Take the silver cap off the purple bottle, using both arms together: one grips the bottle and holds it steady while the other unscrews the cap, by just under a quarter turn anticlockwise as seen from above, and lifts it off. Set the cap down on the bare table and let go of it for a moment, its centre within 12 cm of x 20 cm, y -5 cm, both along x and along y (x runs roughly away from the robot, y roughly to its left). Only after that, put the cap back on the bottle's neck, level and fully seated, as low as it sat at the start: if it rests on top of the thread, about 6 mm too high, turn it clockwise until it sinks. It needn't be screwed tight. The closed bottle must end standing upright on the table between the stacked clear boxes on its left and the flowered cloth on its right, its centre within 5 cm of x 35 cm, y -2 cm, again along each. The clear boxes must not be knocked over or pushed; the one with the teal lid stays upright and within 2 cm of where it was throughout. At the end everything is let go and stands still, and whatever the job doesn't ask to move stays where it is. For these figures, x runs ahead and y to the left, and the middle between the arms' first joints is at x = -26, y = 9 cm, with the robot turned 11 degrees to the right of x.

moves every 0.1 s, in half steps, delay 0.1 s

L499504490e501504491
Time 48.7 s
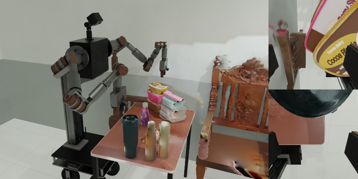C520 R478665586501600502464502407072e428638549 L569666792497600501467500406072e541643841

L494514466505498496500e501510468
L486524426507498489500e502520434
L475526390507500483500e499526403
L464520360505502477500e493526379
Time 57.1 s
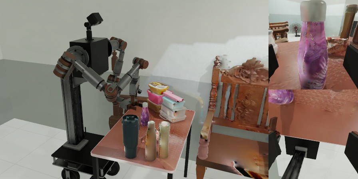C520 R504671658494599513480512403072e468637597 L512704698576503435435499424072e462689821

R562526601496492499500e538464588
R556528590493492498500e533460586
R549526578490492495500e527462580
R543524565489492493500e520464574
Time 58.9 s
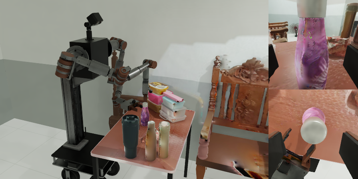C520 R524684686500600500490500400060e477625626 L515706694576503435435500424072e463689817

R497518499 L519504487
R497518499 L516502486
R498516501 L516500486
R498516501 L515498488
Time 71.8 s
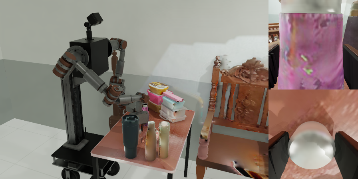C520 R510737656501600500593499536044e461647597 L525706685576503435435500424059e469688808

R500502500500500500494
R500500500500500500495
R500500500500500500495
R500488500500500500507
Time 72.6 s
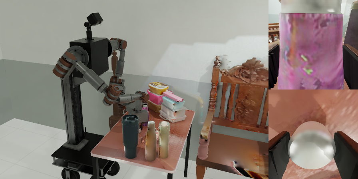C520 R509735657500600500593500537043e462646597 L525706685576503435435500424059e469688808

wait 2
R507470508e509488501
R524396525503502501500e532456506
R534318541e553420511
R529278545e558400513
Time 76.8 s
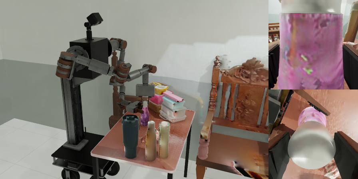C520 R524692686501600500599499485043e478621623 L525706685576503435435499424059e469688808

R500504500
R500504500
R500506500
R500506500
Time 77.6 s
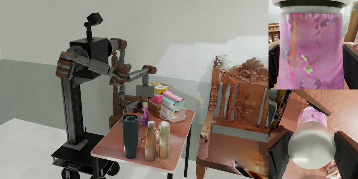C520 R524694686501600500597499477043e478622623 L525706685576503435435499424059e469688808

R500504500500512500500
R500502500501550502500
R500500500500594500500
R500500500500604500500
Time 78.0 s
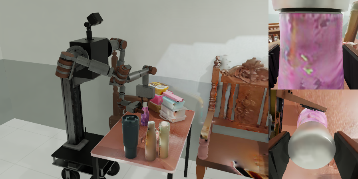C520 R524695686501600500579499439043e477624624 L525706685576503435435499424059e469688808

R500500500500604500500
R501500502500604500500
R499502503500604500500
R498502501500558500500
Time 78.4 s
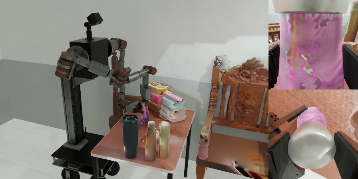C520 R524695685500600499510499401043e476627625 L526706685576503435435500424059e469688807

R500500500500512500500
hold
hold
R500500500500500500514
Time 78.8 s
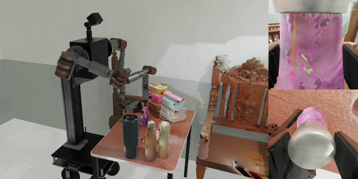C520 R524695685501600499505499400043e476628625 L526706685576503435435500424059e469688807

R500500500500500500508
hold
hold
hold
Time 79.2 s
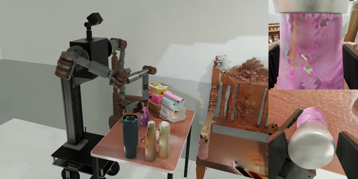C520 R524695685501600499505499400052e476628624 L526706685576503435435500424059e469688807

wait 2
R500500500503500484500
R503500501503500467500
R502502495501498461500
R501502497501498461500
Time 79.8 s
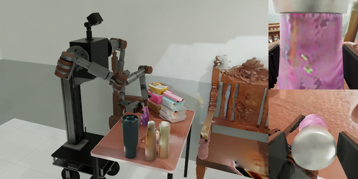C520 R525694686520598501505500400052e474631618 L526706685576503435435500424059e469688807

R501502497502500463500
R501502497502500463500
R499500498499498479500
R497502499
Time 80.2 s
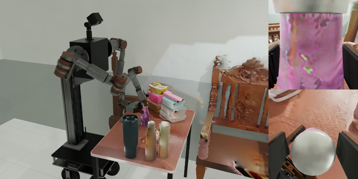C520 R524694686542591502505500400052e472635611 L526706685576503435435500424059e469688807

hold
hold
hold
R500500500500500500493 L500500500500500500514
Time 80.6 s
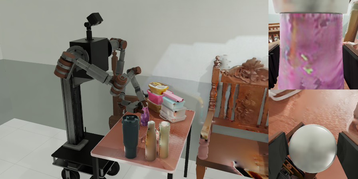C520 R525695685542591502505500400052e472635610 L526706685576503435435500424059e469688807

R500500500500500500493 L500500500500500500513
R500500500500500500486 L500500500500500500505
R500500500500500500486
R500500500500500500486
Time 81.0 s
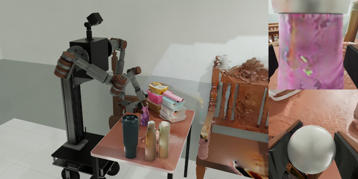C520 R525695685542591502505500400043e472635610 L526706685576503435435500424072e469688807

R498500501500500500493
R500500500500500500493
R500496500500500500493 L490498508
R500494500 L482496515
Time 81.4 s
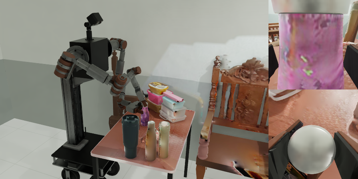C520 R525694685542591502505500400043e472635610 L525705685576502435435499424072e468688808

R500494500 L481498518
R500494500 L482498515
R500494500 L484498514
R500494500 L485498512
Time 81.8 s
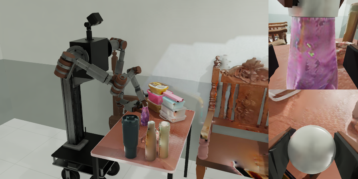C520 R525694685542591501505499400043e472635610 L522705689576503435435499424072e466689811

R500494500 L488498508
R500490500 L489492510
R500486500 L486486514
R501482502 L482484515
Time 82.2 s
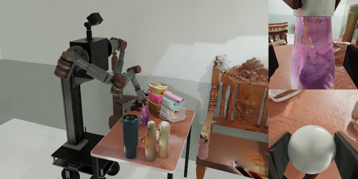C520 R525692685542591502505499400043e472634610 L519703691576502435435499424072e463689814

R501482502 L482482515
R500482500 L482482515
R500486500 L487488511
R503494501 L495498504
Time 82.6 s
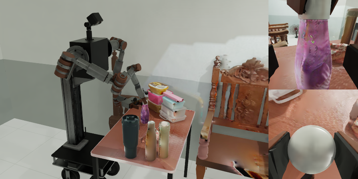C520 R525688685542591502505499400043e473633610 L516699694576502435435499424072e461689817

hold
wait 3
R508500499e500500500
R530500500e502496506
R559500498e507490512
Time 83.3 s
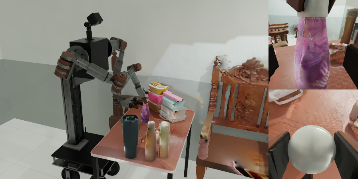C520 R527688685542591502505499400043e473632611 L516699694576502435435499424072e460689818

R583500494e509484518
R596502489503502501490e510480522
R602504482e511478526
R603504474e510478528
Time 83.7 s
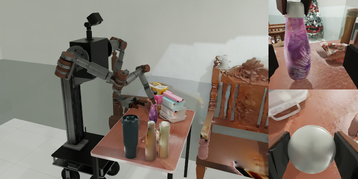C520 R547689682542591502505500400043e475628615 L516699694576502435435499424072e460689818

R597506467e510478528
R581508465e509480524
R564508466e507482521
R546508473e505486515
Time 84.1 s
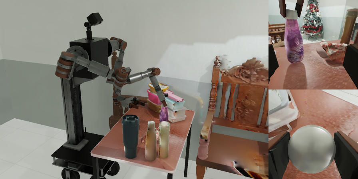C520 R565691675542591502505500400043e477624620 L516699694576502435435499424072e460689818

R526506482e503492509
R509502495e501496504
hold
hold
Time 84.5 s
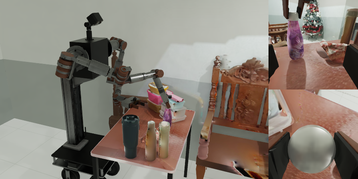C520 R568692672542591502504500400043e478623622 L516699694576502435435499424072e460689818

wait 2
R500502500
R500504500
R500506500
R500506500
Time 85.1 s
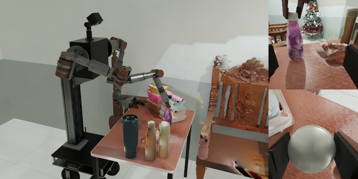C520 R569692673542591502504501400043e477623622 L516699694576502435435499424072e460689818

R500506500
R500506500
R500504500
R499506498
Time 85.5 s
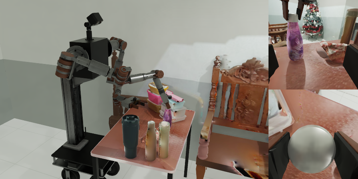C520 R569693672542591502504501400043e477623622 L516699694576502435435499424072e460689818

R500504500
R500504500
R500506500
R500506500
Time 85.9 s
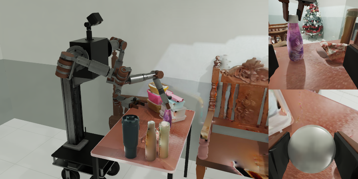C520 R568694673542591502504501400043e477624623 L516699694576502435435499424072e460689818

R500504500
hold
hold
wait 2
R500500500499500498530
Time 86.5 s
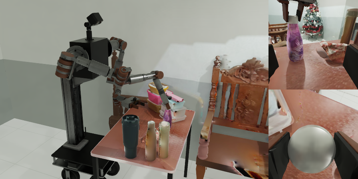C520 R569694673542591502504501400043e477624623 L516699694576502435435499424072e460689818

R500500500499500498530
R500502500500500500514
hold
hold
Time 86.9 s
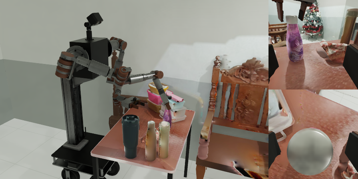C520 R569694673543590502505500400073e477624622 L516699694576502435435499424072e460689818

hold
R496488499
R489478500
R489474498
R490474497
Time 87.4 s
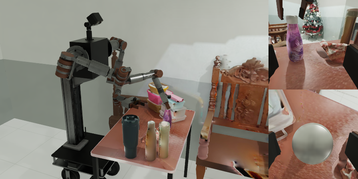C520 R567691673542591502505500400073e477624621 L516699694576502435435499424072e460689818

R491474499
R494484500
R494486500
R491478499
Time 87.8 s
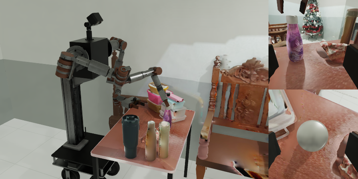C520 R565687673542591502505500400073e478622618 L516699694576502435435499424072e460689818

R489474500
R489474498
R489474500
R496484499
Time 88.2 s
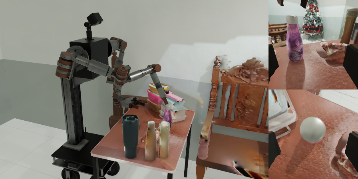C520 R562682673542591502505500400073e478621616 L516699694576502435435499424072e460689818

R500496500
hold
hold
hold
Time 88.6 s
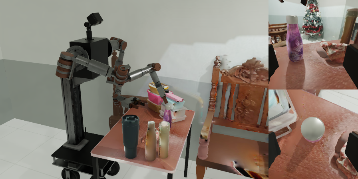C520 R562681673542591502505500400073e478621615 L516699694576502435435499424072e460689818

hold
hold
hold
hold
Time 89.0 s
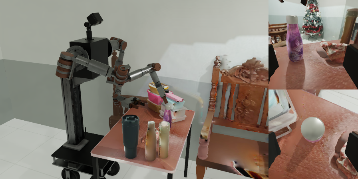C520 R562681673542591502505500400073e478621615 L516699694576502435435499424072e460689818

hold
hold
hold
hold
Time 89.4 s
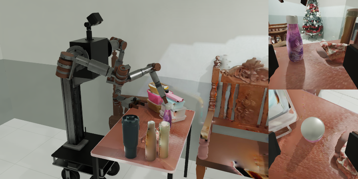C520 R562681673542591502505500400073e478621615 L516699694576502435435499424072e460689818

hold
hold
hold
hold
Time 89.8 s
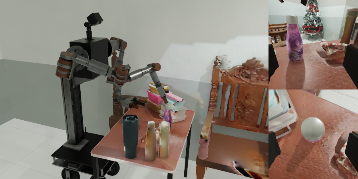C520 R562681673542591502505500400073e478621615 L516699694576502435435499424072e460689818

done
